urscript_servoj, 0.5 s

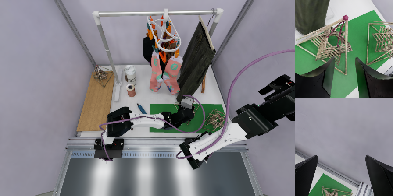R joints -64 42 81 -42 -2 0, 107 -504 462, 47 -88 -6, -88 -47 0, 86. L joints -79 116 82 6 -33 -34, 184 -228 150, 68 -62 -39, -55 -78 29, 37. Camera -122 17 865, 49 3 -87, 0 -100 -3
servoj([-1.1148, 0.7388, 1.4182, -0.7378, -0.0347, 0.0047]) # right
rq_move(0) # right
servoj([-1.3763, 2.0189, 1.4258, 0.1063, -0.5774, -0.5942]) # left
rq_move(145) # left

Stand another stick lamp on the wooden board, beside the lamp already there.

servoj([-1.3527, 2.1135, 1.5429, 0.0833, -0.5608, -0.5792]) # left
rq_move(155) # left
